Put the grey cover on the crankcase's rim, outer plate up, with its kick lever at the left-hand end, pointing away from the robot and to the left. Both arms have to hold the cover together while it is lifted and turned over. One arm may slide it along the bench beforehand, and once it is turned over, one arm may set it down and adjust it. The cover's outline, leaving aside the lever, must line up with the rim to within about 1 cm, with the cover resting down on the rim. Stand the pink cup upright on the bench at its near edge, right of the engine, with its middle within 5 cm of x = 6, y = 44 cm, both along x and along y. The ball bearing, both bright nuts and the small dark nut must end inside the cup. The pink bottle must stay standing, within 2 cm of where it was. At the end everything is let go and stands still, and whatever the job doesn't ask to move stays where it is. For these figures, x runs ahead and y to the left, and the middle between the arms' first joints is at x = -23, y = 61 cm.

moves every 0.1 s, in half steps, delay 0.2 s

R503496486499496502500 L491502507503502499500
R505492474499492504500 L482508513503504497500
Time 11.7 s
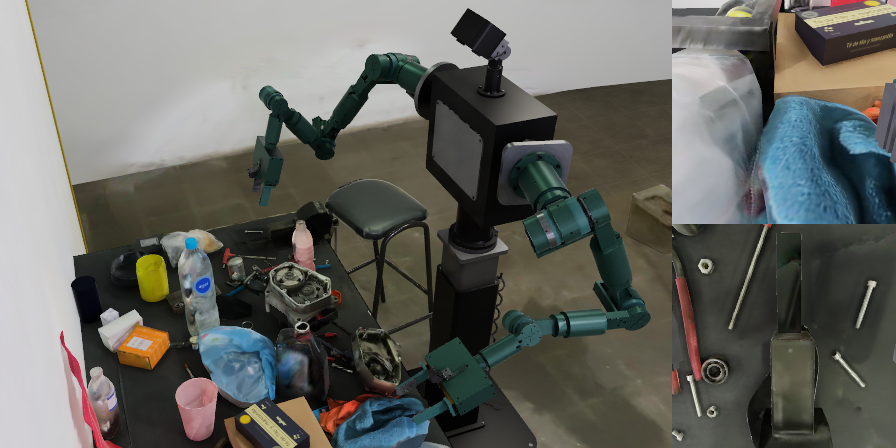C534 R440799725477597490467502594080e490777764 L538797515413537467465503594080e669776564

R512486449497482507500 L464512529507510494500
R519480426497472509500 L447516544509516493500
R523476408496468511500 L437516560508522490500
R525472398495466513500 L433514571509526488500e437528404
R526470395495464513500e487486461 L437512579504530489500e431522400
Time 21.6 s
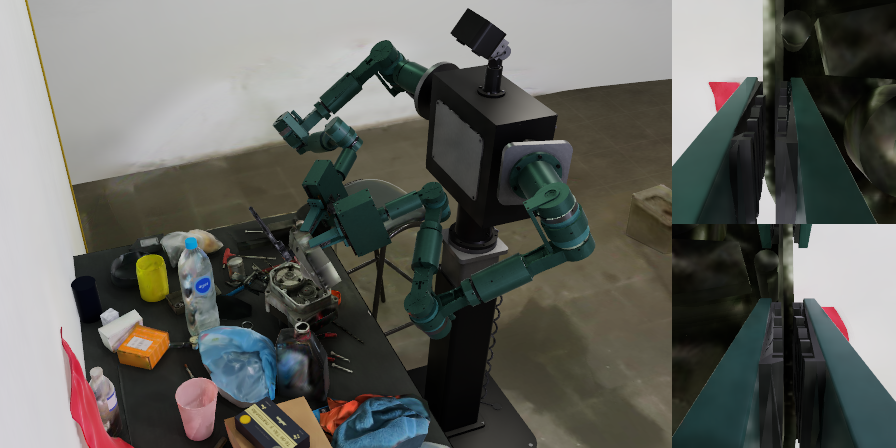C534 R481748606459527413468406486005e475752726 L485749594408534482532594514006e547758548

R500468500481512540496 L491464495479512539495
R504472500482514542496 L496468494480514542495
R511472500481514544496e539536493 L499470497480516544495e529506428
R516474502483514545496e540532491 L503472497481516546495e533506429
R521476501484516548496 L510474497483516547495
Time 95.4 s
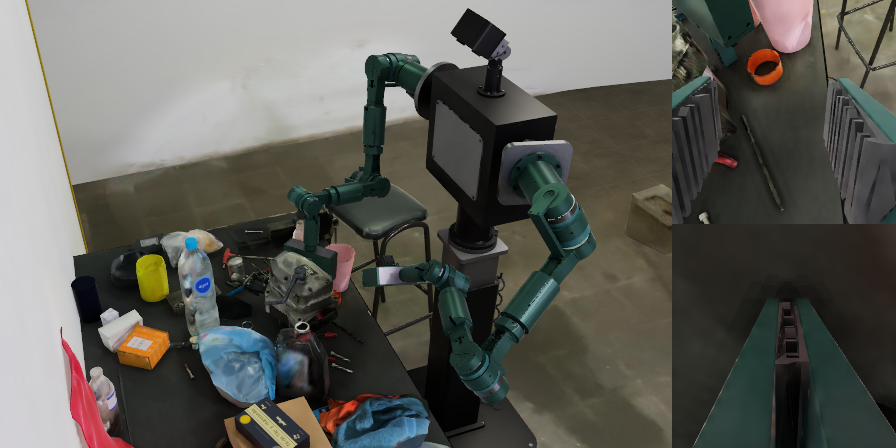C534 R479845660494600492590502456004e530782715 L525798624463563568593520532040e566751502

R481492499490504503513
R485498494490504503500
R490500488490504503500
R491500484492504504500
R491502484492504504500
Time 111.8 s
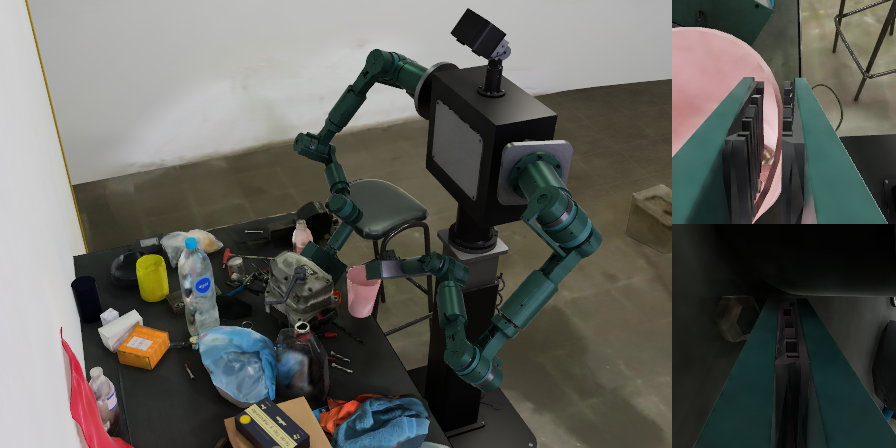C534 R470845654444566450442426466000e489775754 L528808643462564567592519534008e567769523

R517502513507500492500
R517502513508500490500
R517500513508500490500
R517500513509498488500
R517500513509496486500
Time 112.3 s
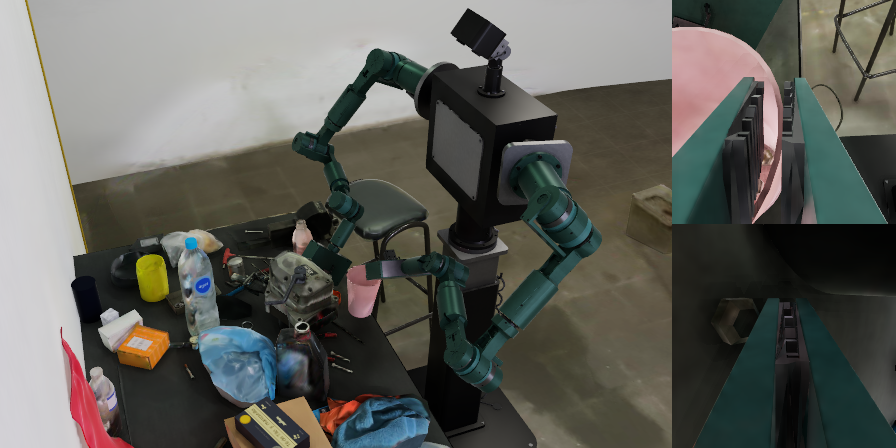C534 R474845656449573456437433462000e488774753 L528808643462564567592519534008e567769523

R516500514509496488500
R516502514509498488500
R510502508505498491500
R505500504
hold
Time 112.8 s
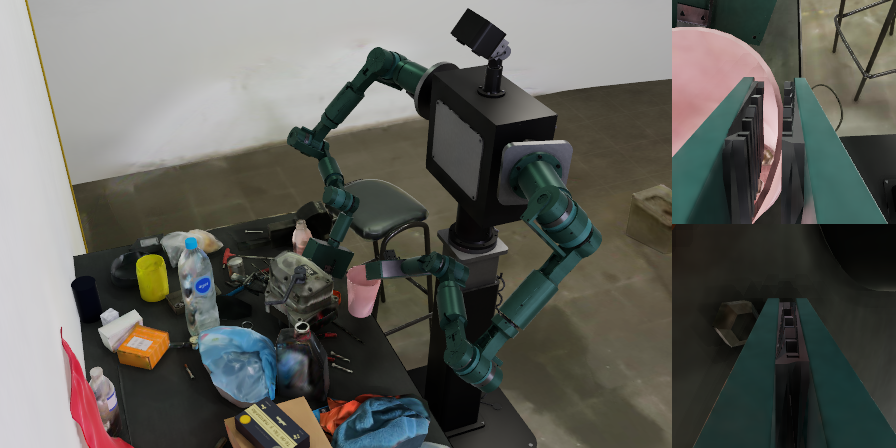C534 R478845659458582460431443455000e484771753 L528808643462564567592519534008e567769523

hold
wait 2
R503500503503500497500
R509500505506498496500
R512500509509496493500
R514500514510496491500
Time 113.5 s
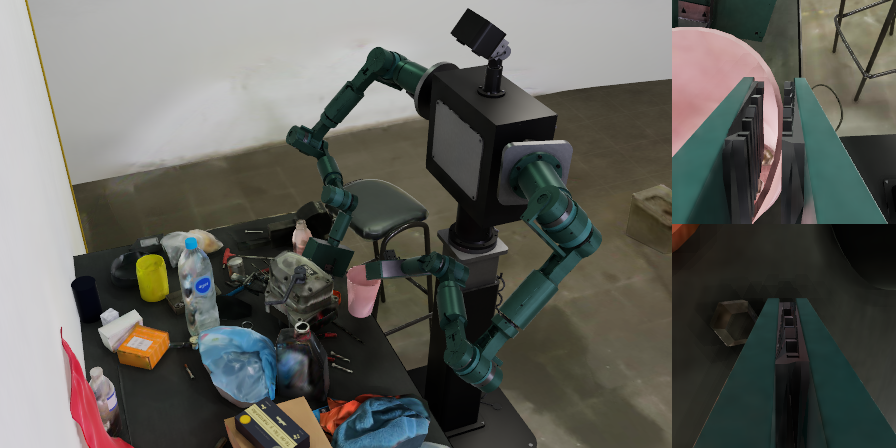C534 R479845660460583462430445454000e483770753 L528808643462564567592519534008e567769523

R515500516513498488500
R517500517516500487500
R516500514514502486500
R516500514514502486500
R515500516514504486500
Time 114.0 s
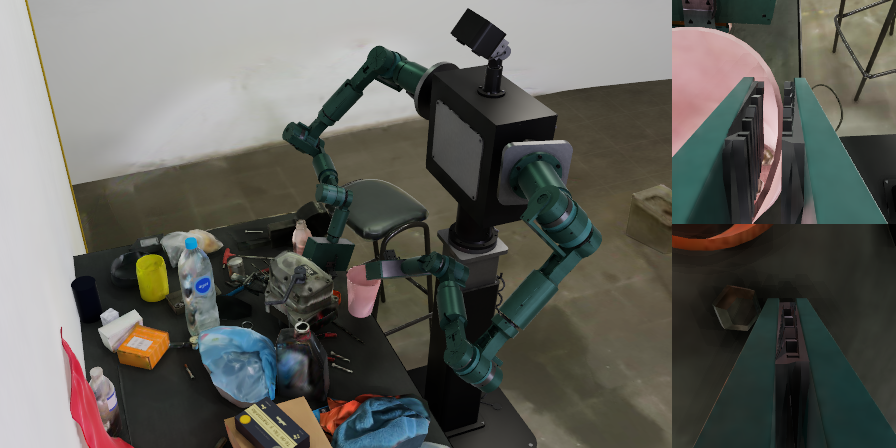C534 R483845664470591471426459447000e480767751 L528808643462564567592519534008e567769523

R517502517514506484500
R513498511510504489500
R506494507507502494500
R501486503504504495500
R502480501502506494500
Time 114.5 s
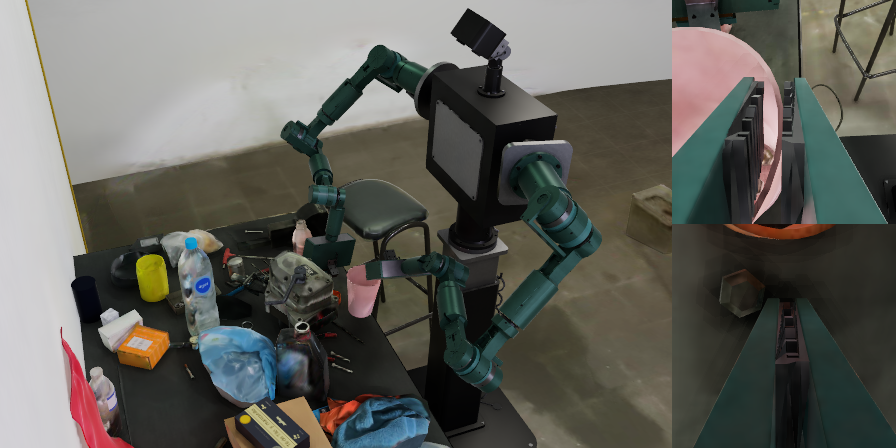C534 R487845669481597483420475445000e479765747 L528808643462564567592519534008e567769523

R506484502507516488516
R511492504510526478516
R514494503511530476528
R514494503511530476518
R510496502507518486510
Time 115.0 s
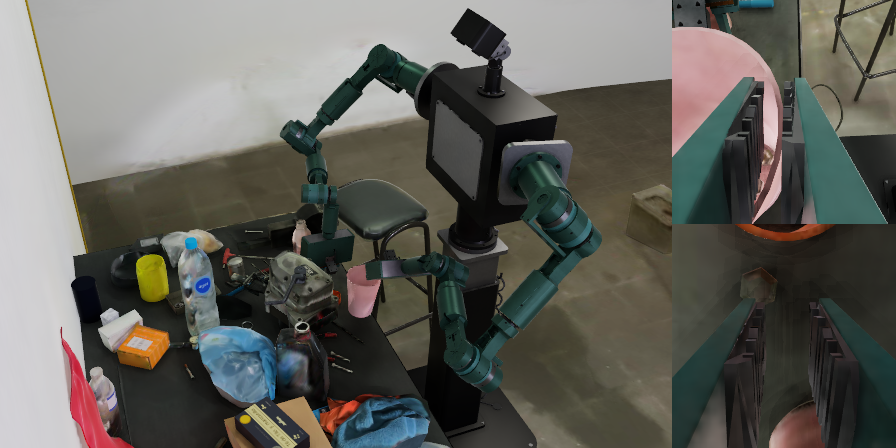C534 R490842670492599492410489457020e479764744 L528808643462564567592519534008e567769523

R504498500505508493500
hold
hold
hold
hold
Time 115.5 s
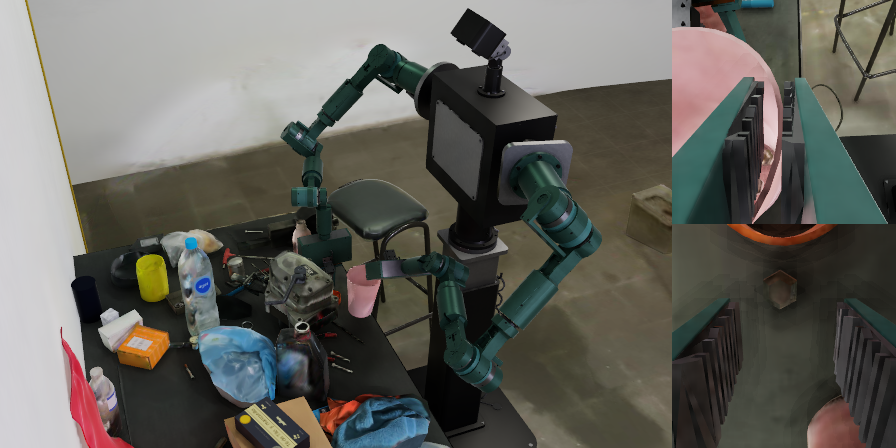C534 R491842670501600498405500468034e480764740 L528808643462564567592519534008e567769523

R501504496502500501495
R505508491504498501495
R509514488504496501492
R508518490504496501494
R504516495
R501512498
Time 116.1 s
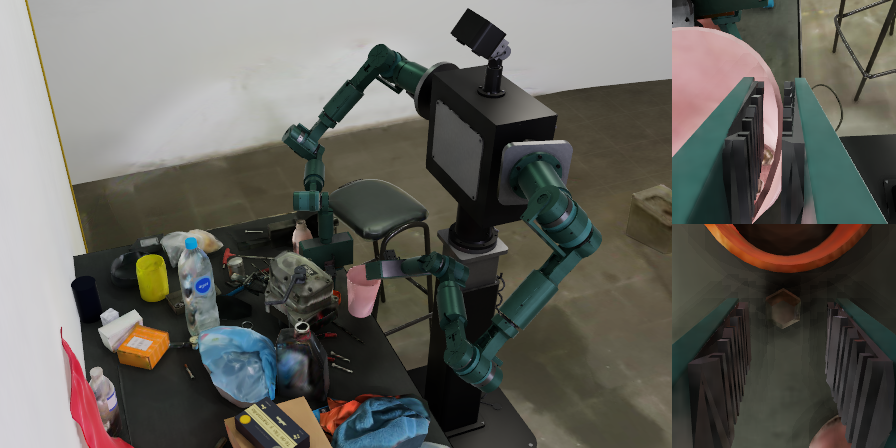C534 R492844669500600500406500467027e481765737 L528808643462564567592519534008e567769523

R501510498
R502510501
R500506500
hold
hold
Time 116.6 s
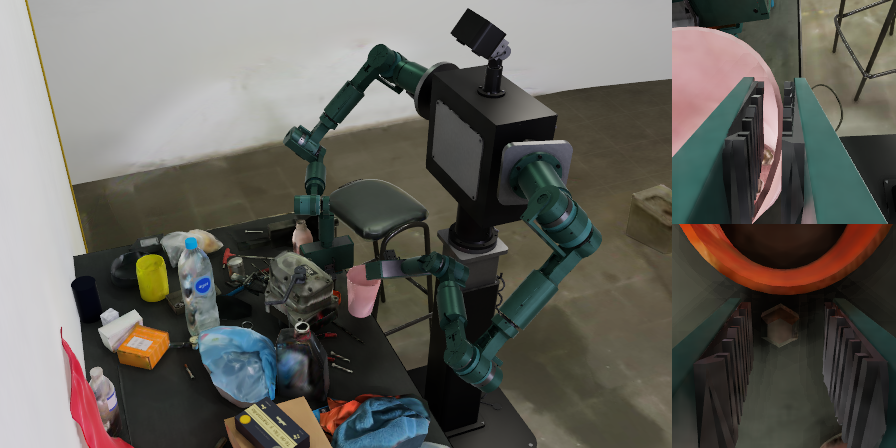C534 R492846668500600501406500466026e482765736 L528808643462564567592519534008e567769523

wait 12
R503504499
R503506499
R503506499500500500495
R503506499500500500495
R504506501500500500490
R503502503500498500490
R502500501501498498491
R503500503501498498493
R503500503500500500493
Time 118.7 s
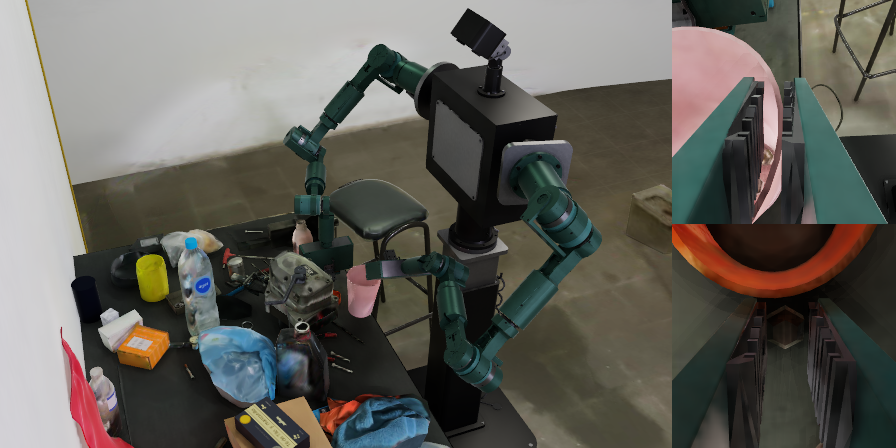C534 R492846667499600500406499467015e482765736 L528808643462564567592519534008e567769523

R503502503500500500495
R502502501500500500495
R502500501500500500505
hold
hold
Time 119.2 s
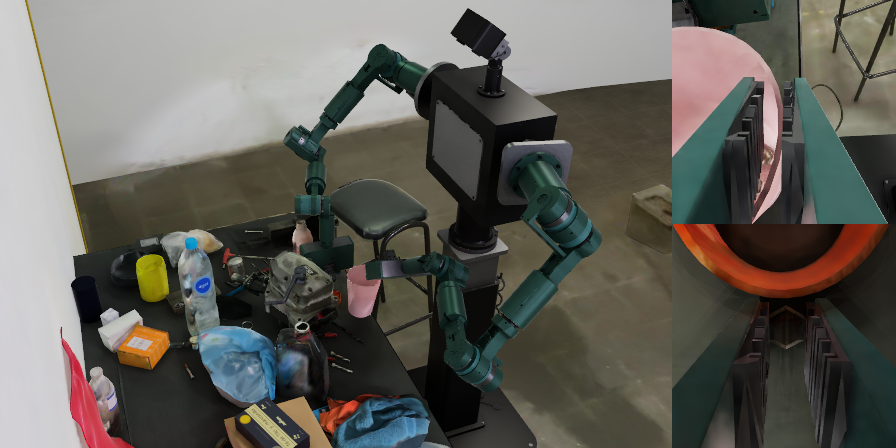C534 R492846668499600500406499467014e482765736 L528808643462564567592519534008e567769523

hold
R500494500
R499488502
R497480501
R497474501
R497478501
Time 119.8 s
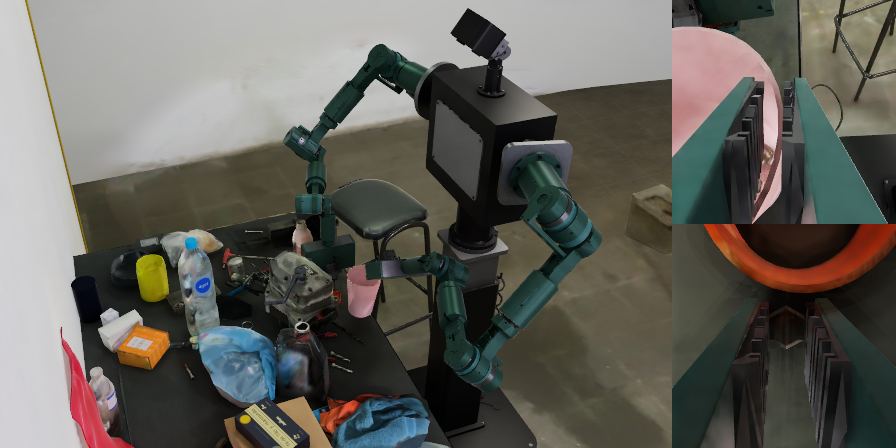C534 R493845668500600501406500466014e482765736 L528808643462564567592519534008e567769523

R497484501
R496490499
R496496499
hold
hold
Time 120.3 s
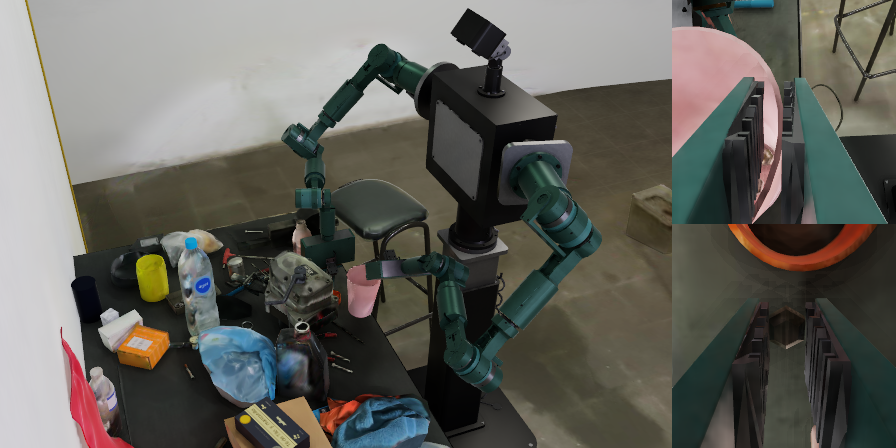C534 R493841669500600501406500466014e480764737 L528808643462564567592519534008e567769523

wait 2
R500490500
R499480502500498500500
R497460503500496500500
R496442505500496500500
R492430505500494500500 L497500509
R489422507498490499500 L492500521
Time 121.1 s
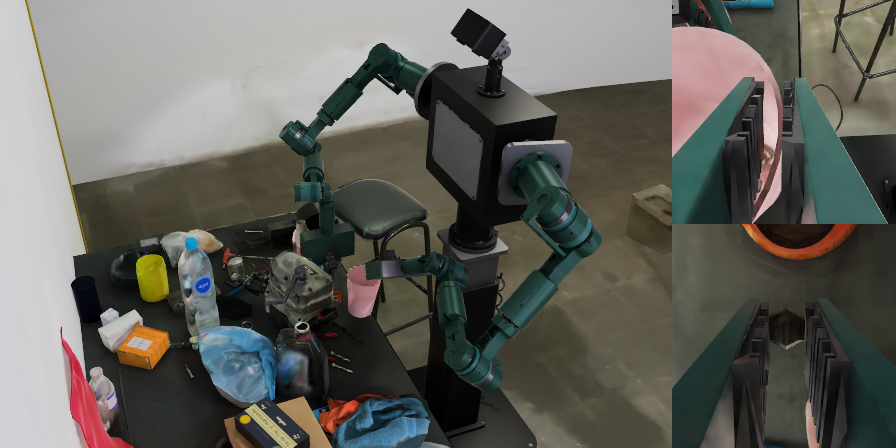C534 R493834670500600501407500464014e478761737 L528808643462564567592519534008e566769524

R484416503496486499500 L484500543
R481414499496484499500 L476500559
R480428497498488499500 L473500573e478510575
R482440497498490499500e487478495 L469500582e480508582
R490462498498492499500e494490500 L471502583
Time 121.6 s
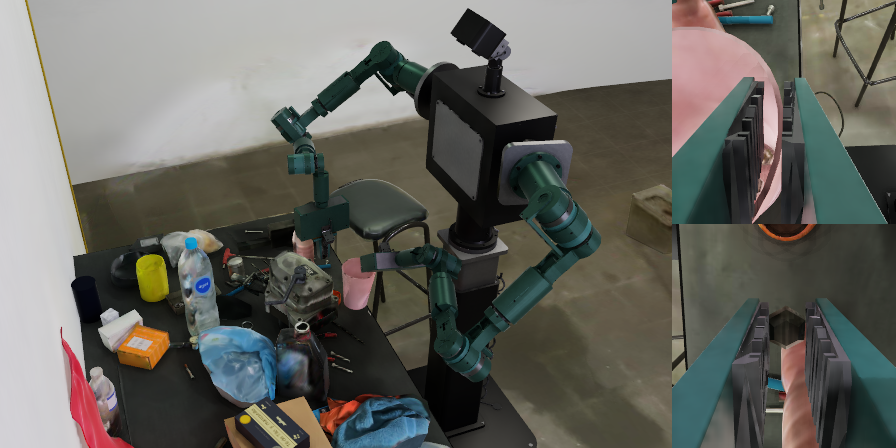C534 R489813670501600499411501454014e471752736 L524808653462564567592519534008e562769533

R496482500 L471504577
R497492501 L471506572
L474510569
L478516554
L480520542
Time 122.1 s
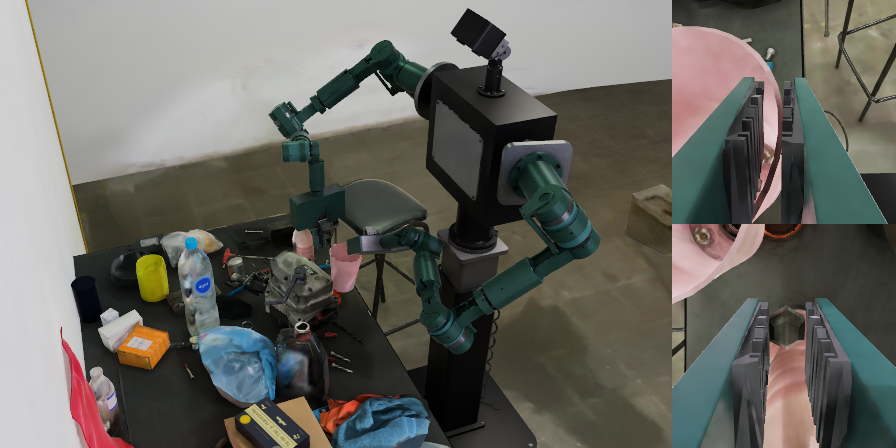C534 R487806670502600498413501450014e469749736 L515810674462564567592519535008e557769553

L483524528
L488526515
L493526508
L494520504
L499514502
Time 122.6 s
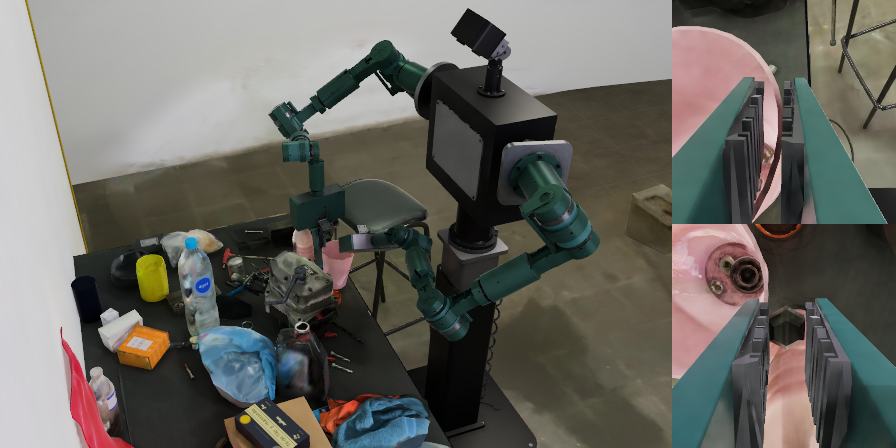C534 R487805670502600498413501450014e469749736 L510816682461563567592519535008e556768562

L500510500
L500506500500500500528
L500502500500500500528
L500502500500500500519
L500502500500500500508
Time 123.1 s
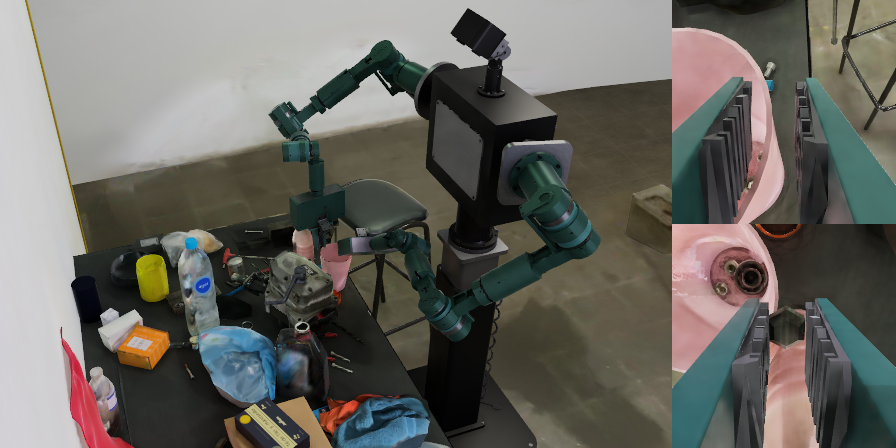C534 R487805670502600498413501450014e469749736 L510818682461563568592520534022e557769563

L502496494
L505492491
L511482481
L516472470
R502500501 L519468454
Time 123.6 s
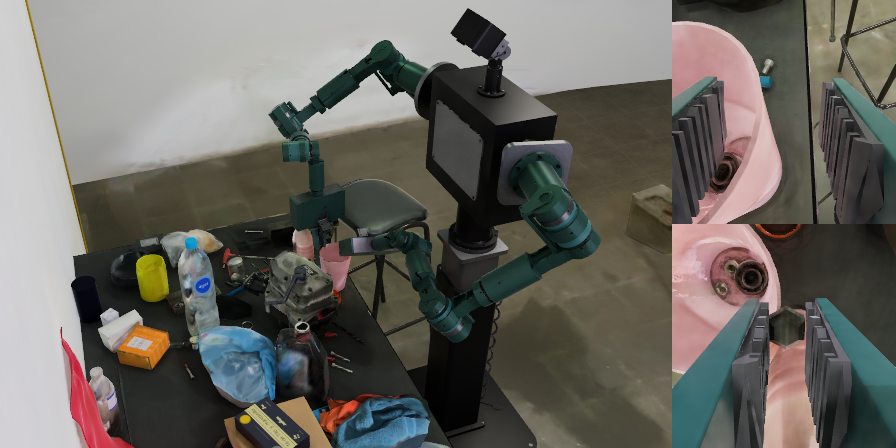C534 R487805670502600498413501450014e469749736 L511817681462563567592520534035e557769561

R504500501 L520466441
R514504507498498499500 L518470423
R526508512 L518474411
R538514518498496499500 L515476401
R545516521498494499500 L515478397
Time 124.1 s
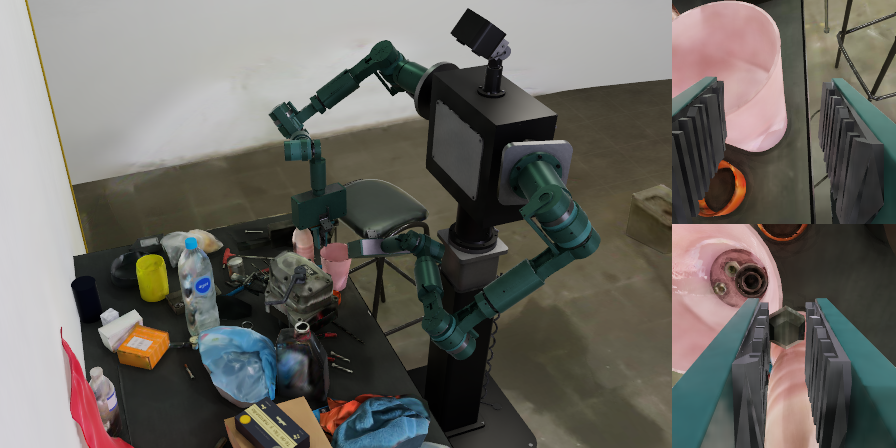C534 R489805671502600497414500449014e469750737 L517809666462563568592519534035e558769545

R542520520 L514478392e537494401
R537522516 L514478392e544490403
R527520512 L515484407
R519518507 L514488422
R509510503 L507490447
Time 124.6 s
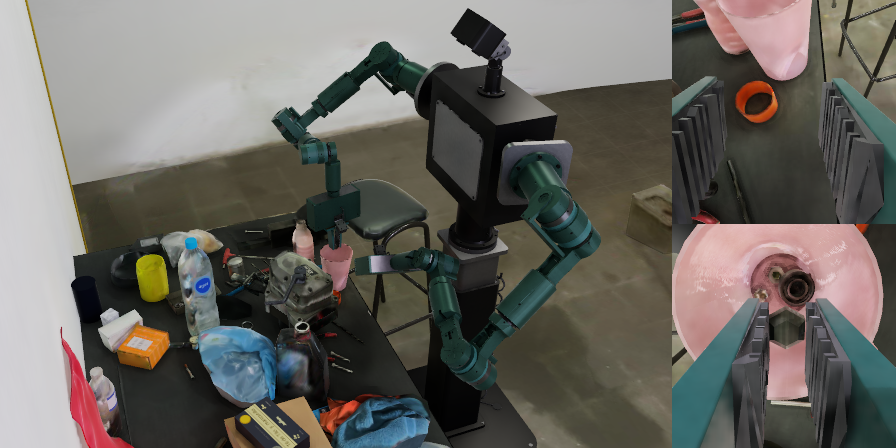C534 R499810676502600496415500447014e472754739 L521802638461563567592520534035e565766520

R504504501 L503494469
L501498485
L500500496e509506499
Le507508503
hold
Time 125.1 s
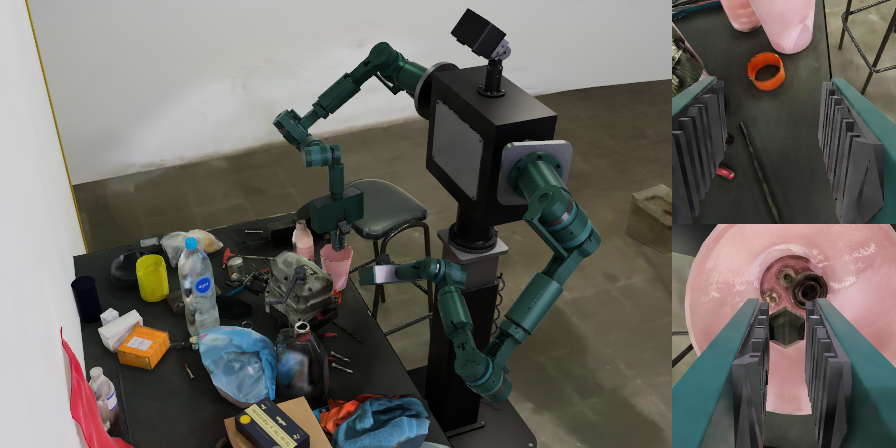C534 R501812677502600497415500447014e473756740 L523800628461563567592520534035e570763510

hold
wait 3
R498508499500498500500
R498514499500496500500
R496530500500496500500
R493546502500496500500
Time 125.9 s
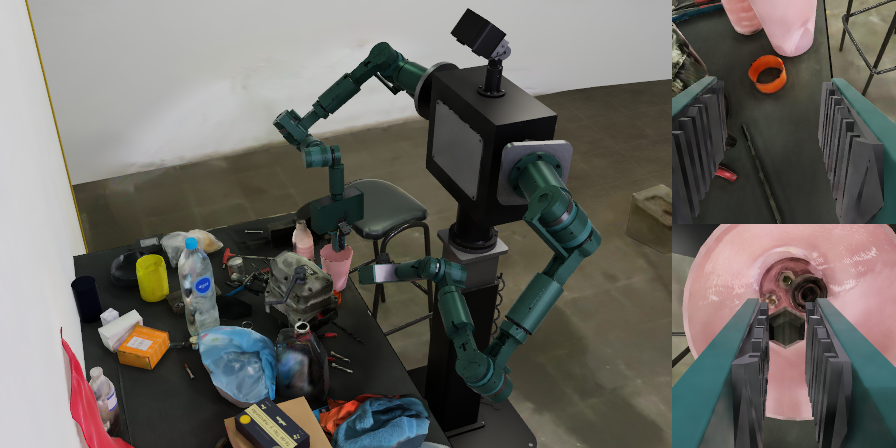C534 R501813676502600496416500446014e473757740 L523800628461563567592520534035e570763510

R495556502
R497560501501498498500
R499554502
R499544502
R500530500
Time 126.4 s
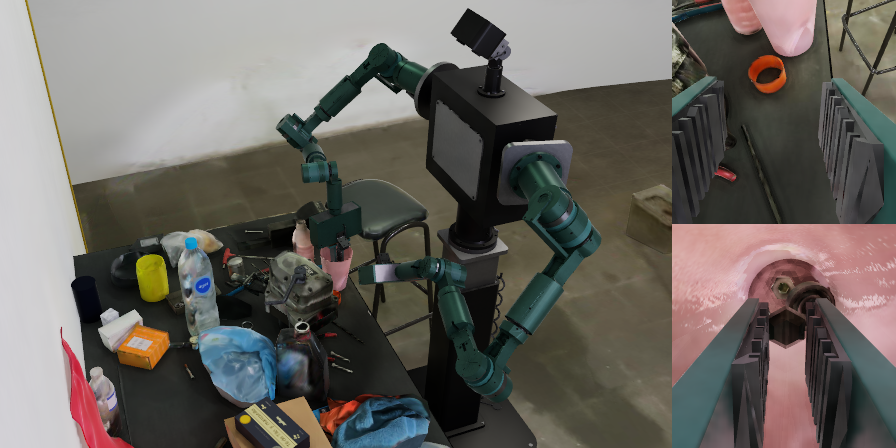C534 R500826676503600496417500444014e476761744 L523800628461563567592520534035e570763510

R500520500
R500510500
hold
R500500500500500500514
R500500500500500500510
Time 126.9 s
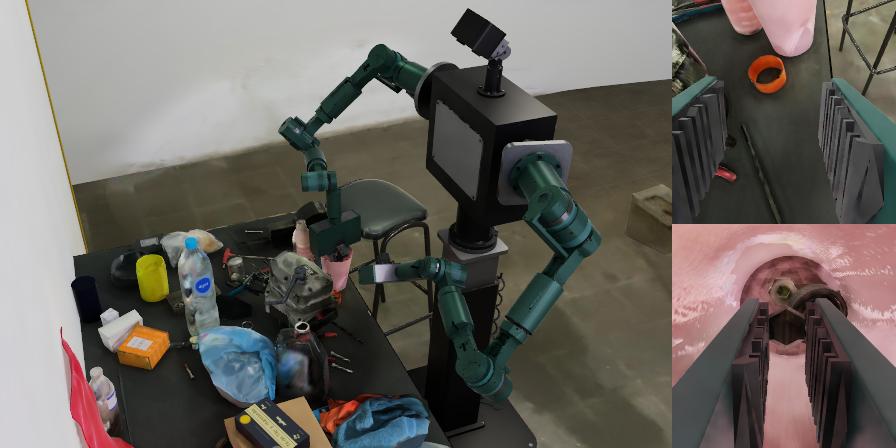C534 R500832676503600496417501444014e477763745 L523800628461563567592520534035e570763510

hold
hold
hold
hold
hold
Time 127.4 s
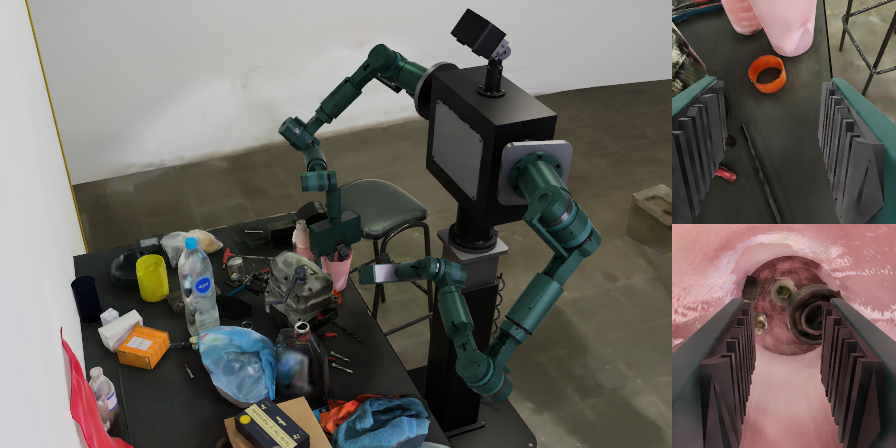C534 R500832676503600496417501444024e477763745 L523800628461563567592520534035e570763510

hold
R500488500
R500476500
R499452502
R500430500
R501414498
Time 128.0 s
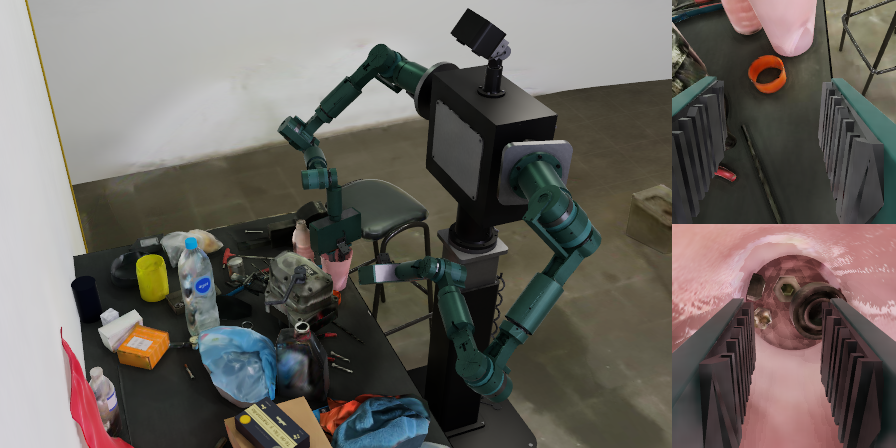C534 R500829677503600497418501443024e476761744 L523800628461563567592520534035e570763510

R503404497
R508400495499500502526
R514398490499500502526
R519410490500498500518e497474450
R519420490500498500506e503476452
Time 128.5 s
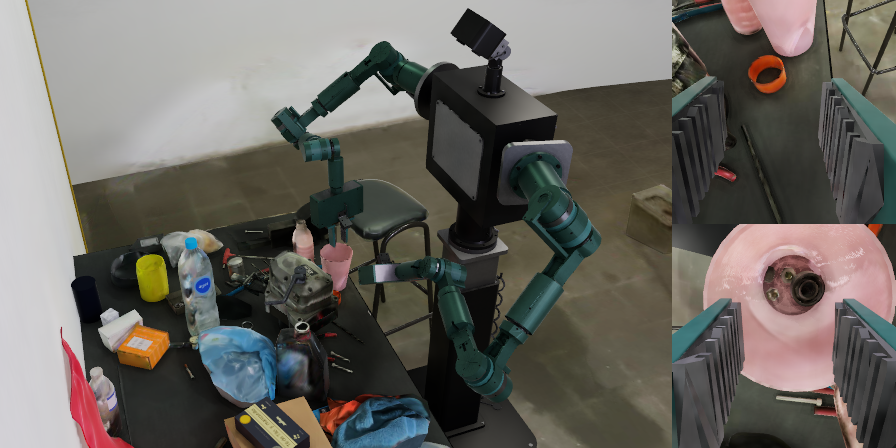C534 R501804676503600497417501444039e471753737 L523800628461563567592520534035e570763510

R513448494
R506470496
R504486500
R501496498
hold
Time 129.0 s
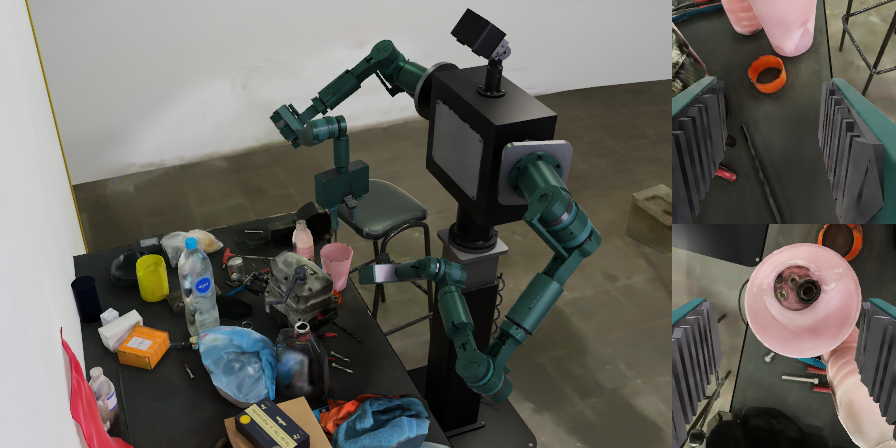C534 R505789675503600497417501444050e471747728 L523800628461563567592520534035e570763510

hold
hold
hold
hold
hold
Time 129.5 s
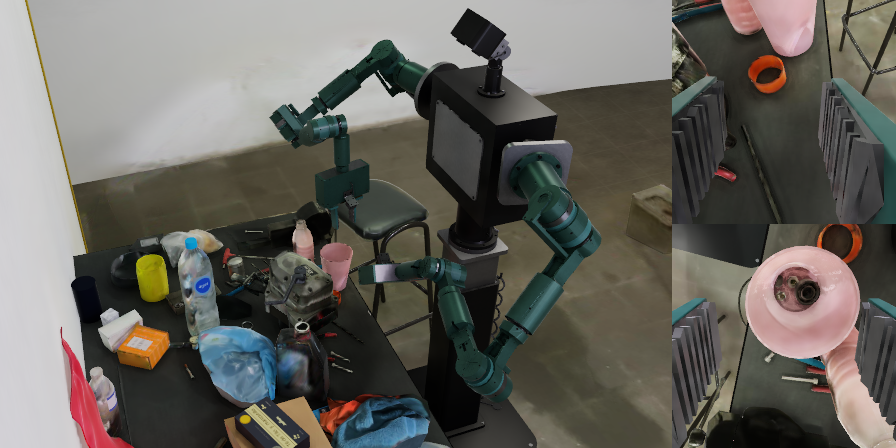C534 R505789675503600497418501443050e471747728 L523800628461563567592520534035e571763510

hold
hold
hold
hold
hold
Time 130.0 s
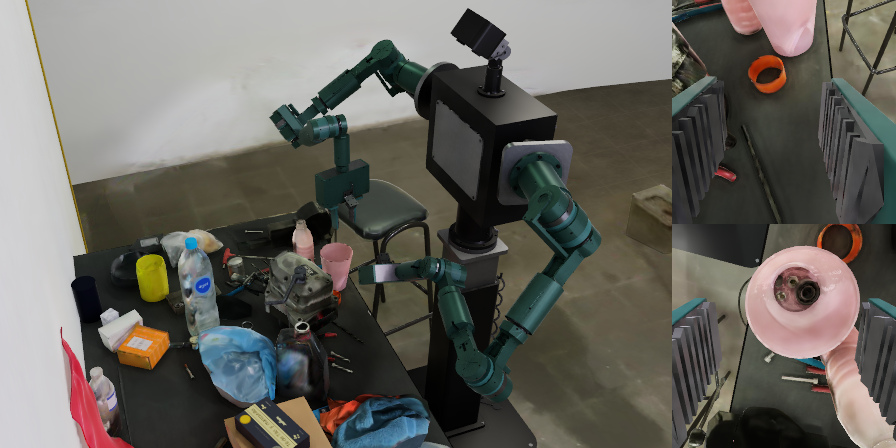C534 R505789675503600497418501443050e471747727 L523800628461563567592520534035e571763510

hold
hold
hold
hold
hold
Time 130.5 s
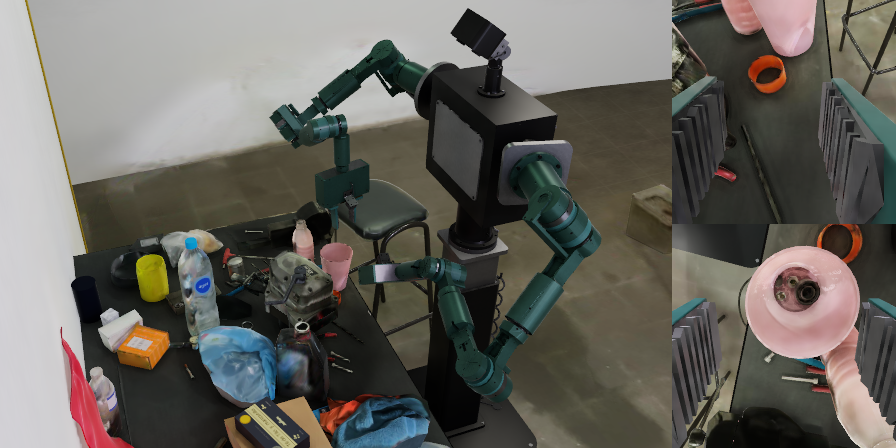C534 R505789675503600497418501443050e471747727 L523800628461563567592520534035e571763510

done
